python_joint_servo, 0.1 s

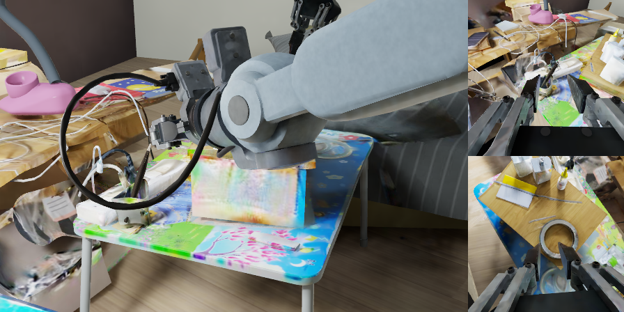R joints 68 47 -119 110 97 -29 -12, 480 -137 225, 25 35 -90, 84 -54 3, 27. L joints -4 -21 67 -92 -72 -5 14, 598 207 182, 67 -62 -41, -68 -73 0, 38. Camera 296 880 457, 27 -88 -38, -96 -29 1
right.servo_j([1.195, 0.817, -2.069, 1.912, 1.688, -0.508, -0.201])
right.gripper.move(0.027)
left.servo_j([-0.077, -0.371, 1.172, -1.599, -1.263, -0.092, 0.245])
left.gripper.move(0.038)

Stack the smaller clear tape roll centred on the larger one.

finish()
